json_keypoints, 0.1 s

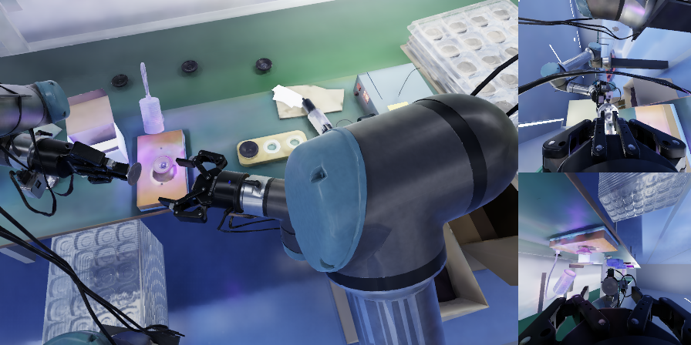R 351 281 138, 14 98 -15, -99 13 -3, 87. L 357 378 148, -4 -99 -13, 0 13 -99, 20. Camera 40 29 751, 49 10 -86, 13 -99 -4
{"right": {"points": [334.8, 164.0, 156.6, 404.3, 274.3, 140.0, 298.5, 288.7, 136.6]}, "left": {"points": [362.0, 496.7, 163.8, 357.2, 380.6, 128.1, 357.1, 375.3, 167.4]}}

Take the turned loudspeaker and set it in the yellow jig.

{"right": {"points": [327.2, 177.6, 157.7, 399.2, 287.4, 150.1, 292.9, 304.2, 149.0]}, "left": {"points": [363.6, 487.9, 161.8, 356.9, 368.8, 146.0, 356.8, 367.8, 166.0]}}
